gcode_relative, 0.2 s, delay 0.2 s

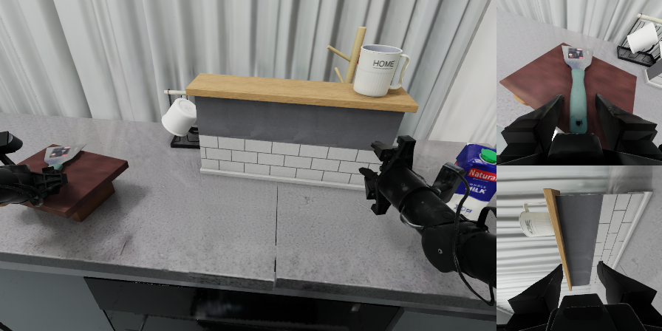R 380 -200 202, 96 27 -2, -2 0 -100, 60. L 303 472 126, 78 20 -59, 33 -94 11, 55. Camera -103 -1 503, 81 8 -58, 11 -99 2

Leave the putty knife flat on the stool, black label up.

T1 G91 G1 X0.2 Y-0.8 Z0.0 A-0.3 B0.0 C0.0 S60.1
T2 G91 G1 X-2.9 Y-1.9 Z13.0 A0.1 B-0.1 C0.1 S55.4
